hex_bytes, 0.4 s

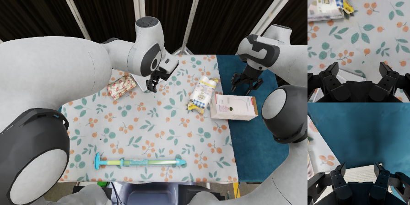R 459 782 382, -12 91 -39, 96 1 -27, 60. L 34 690 372, 16 98 -11, -57 0 -82, 84. Camera 834, 1 93 37, 100 -1 0

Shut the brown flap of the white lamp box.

7466268E26FE7B75CD4B75D18B077D7BE7DA96403A
